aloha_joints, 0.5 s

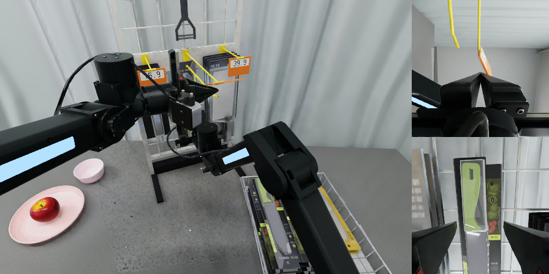R joints 27 140 91 42 11 2, 607 20 251, 95 28 -13, -28 96 1, 66. L joints -22 87 72 12 50 91, 358 -32 517, 31 -95 -2, 2 -1 100, 0. Camera -57 3 709, 80 -4 -60, -6 -100 -1
[-0.385, 1.522, 1.264, 0.217, 0.874, 1.587, 0.00, 0.470, 2.442, 1.580, 0.730, 0.187, 0.030, 0.77]

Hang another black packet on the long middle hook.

[-0.385, 1.522, 1.264, 0.217, 0.874, 1.587, 0.00, 0.516, 2.015, 0.893, 0.933, 0.264, 0.027, 0.78]
